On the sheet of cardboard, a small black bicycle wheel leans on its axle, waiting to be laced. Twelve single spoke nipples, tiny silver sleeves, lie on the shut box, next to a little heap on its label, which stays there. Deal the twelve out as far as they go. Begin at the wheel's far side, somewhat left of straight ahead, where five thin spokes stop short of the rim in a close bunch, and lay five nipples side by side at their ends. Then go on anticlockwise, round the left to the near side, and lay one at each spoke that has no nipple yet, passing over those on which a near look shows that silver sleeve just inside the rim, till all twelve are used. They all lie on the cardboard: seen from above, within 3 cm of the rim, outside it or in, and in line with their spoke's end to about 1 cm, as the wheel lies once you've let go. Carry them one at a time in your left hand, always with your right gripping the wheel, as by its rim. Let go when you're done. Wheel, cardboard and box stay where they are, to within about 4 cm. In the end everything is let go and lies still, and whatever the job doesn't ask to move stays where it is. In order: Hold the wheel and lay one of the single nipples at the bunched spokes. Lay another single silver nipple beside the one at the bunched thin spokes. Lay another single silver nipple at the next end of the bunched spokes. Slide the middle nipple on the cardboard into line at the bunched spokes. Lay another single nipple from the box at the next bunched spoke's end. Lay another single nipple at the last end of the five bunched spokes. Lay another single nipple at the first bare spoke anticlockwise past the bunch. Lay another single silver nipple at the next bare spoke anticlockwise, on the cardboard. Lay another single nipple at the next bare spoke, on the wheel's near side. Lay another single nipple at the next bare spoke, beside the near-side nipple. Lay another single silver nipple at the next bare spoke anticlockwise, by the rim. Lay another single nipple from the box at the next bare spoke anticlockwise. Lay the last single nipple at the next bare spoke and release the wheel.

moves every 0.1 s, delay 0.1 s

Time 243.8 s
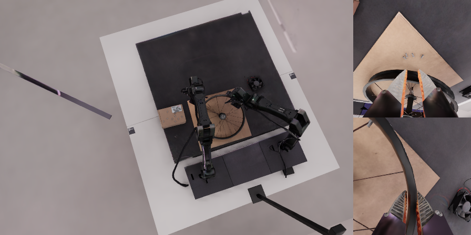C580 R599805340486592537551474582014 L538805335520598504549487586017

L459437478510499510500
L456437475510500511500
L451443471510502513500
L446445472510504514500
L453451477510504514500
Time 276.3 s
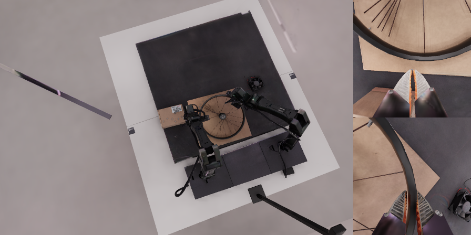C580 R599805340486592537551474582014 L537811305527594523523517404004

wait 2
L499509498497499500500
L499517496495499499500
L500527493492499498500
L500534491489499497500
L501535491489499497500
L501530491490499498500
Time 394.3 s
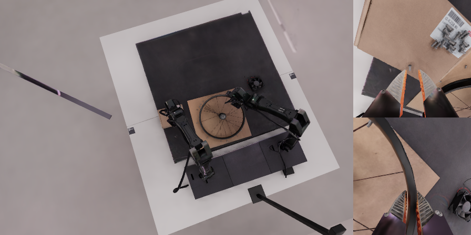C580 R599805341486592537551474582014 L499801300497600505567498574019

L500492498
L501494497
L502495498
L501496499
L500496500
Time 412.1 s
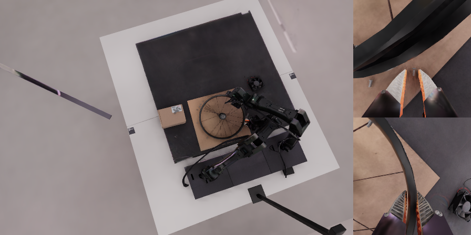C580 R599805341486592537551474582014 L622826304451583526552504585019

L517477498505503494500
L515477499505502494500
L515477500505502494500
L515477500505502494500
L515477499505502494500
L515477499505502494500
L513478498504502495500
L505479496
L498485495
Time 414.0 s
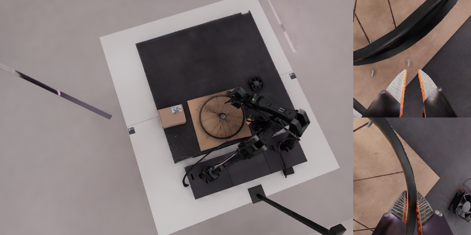C580 R599805341486592537551474582014 L627820303456584531554497584019

L500503502
L500503501
L501503501
L501503501
L501502501
L501502501
R500500500500500500519 L499501506500500500511
R500500500500500500519 L497500510500500500511
R501498499500500501522 L495498516500500501506
R501496498500501501511 L490496522
R502488495500501501505 L487495526
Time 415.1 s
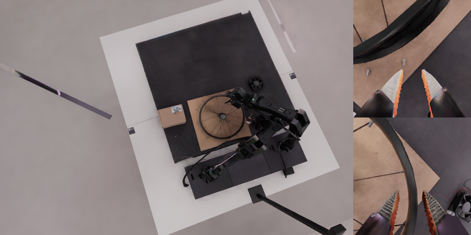C580 R598805340485592537550474583039 L628819306458585532553494584029

R504481492 L484495524498502503500
R505482493 L486497516498502504500
R506482492 L489498509498503504500
R505485491 L493499506498503504500
R504485490 L494500506498503504500
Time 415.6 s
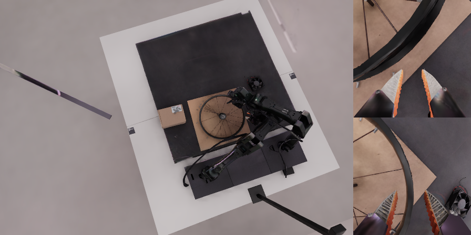C580 R600800339484591538550474583042 L625817313458585532552494585029

R503485491 L494500507499502503500
R502485491 L492500506499502503500
R502489493 L491500504499502503500
R502490493 L492500505499501503500
R502490493 L493500505499501503500
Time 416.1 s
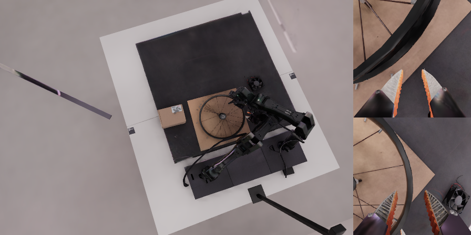C580 R600796338484591537550474583042 L625817315458585532553495584029

R501489492 L493499505499501503500
R501489492 L492500505499501503500
R500491494 L492500504499502503500
R500493495 L493501504499502503500
R500495496 L494501503499502503500
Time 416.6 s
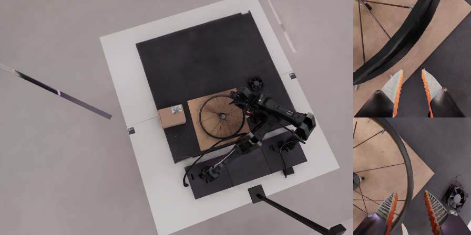C580 R601794337484592537549475583042 L625817315458585531553495584029

R500496496 L494501503500501503500
R500496496 L494501503
R500496496 L494501503
R500496497 L495502502
R501497499 L497502500
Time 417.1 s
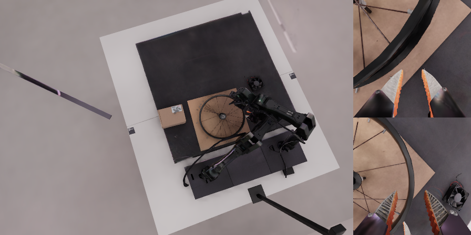C580 R601793336485592537550475583042 L624817316457584532554496584029

R501498500 L499502499
L500503498
L500503498
L500502498
L500502498
L500501498
hold
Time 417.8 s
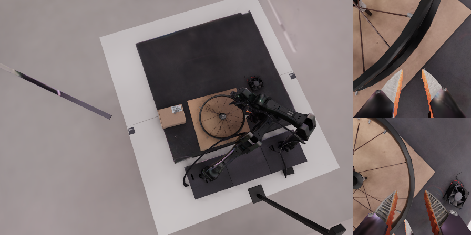C580 R601792335485592537551476582042 L623817316456584532554496584029

hold
L502499500
L502498500
L505498497500500499495
L508498495500500499495
L512497487500500499494
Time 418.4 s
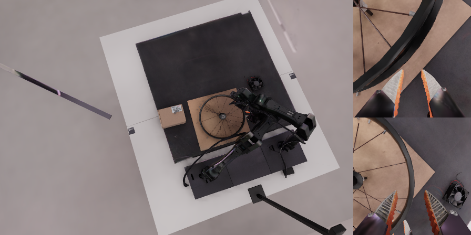C580 R601792336485592537551475582042 L622817316455584531554498584027

L516496481
L515495482
L512495479
L507493481501498498500
L506489483502497496500
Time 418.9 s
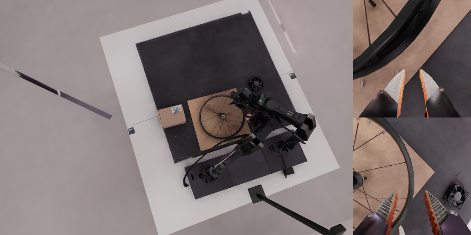C580 R601792336485592537551475582042 L625821310453583530556502583023

L511479490505497493500
L515473493507497490500
L516472495507497489500
L514476494506497490500
L515478494506498491500
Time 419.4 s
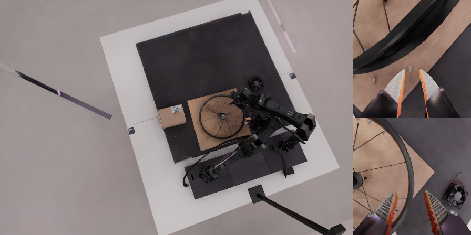C580 R601792336485592537551475582042 L624822304450582528556506583023

L514480494505498491500
L514480494505498491500
L513479497505497491500
L513478499505497490500
L513478501505497490500
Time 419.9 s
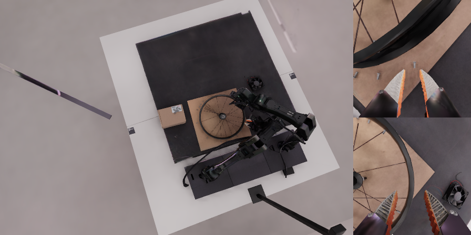C580 R601792336485592537551475582042 L625822302449581528556506583023

L513478501505498490500
L512479501505498491500
L512479501505498491500
L511481500504498492500
L508488499502499494500
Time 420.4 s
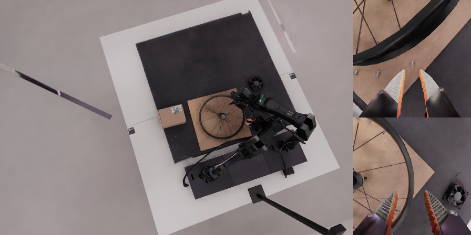C580 R601792336485592537551475582042 L626818302453583531555500584023

L505497499500499497500
L502503499
L500505499
L500504500
L499504500
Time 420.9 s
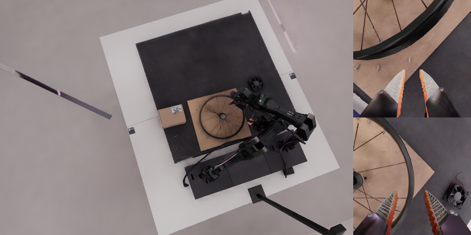C580 R601792336485592537551475582042 L628815302456584532554496584023

L499504500
L499504501
L499503501
L499503500
L500503500
L499503500
L499503500
L499504500
L499504500
L499503500
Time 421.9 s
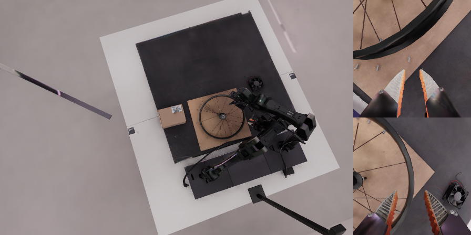C580 R601792336485592537551475582042 L628816302456584532554496584023

hold
hold
hold
hold
hold
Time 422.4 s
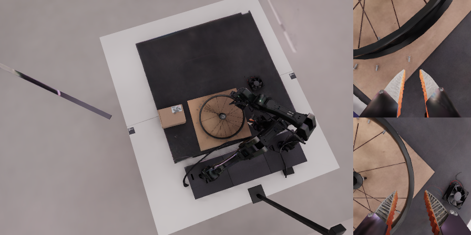C580 R601792336485592537551475582042 L628816302456584531554497584023

hold
hold
hold
hold
hold
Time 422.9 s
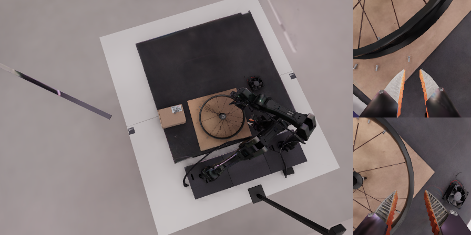C580 R601792336485592537551475582042 L628816302456584531554497584023

done
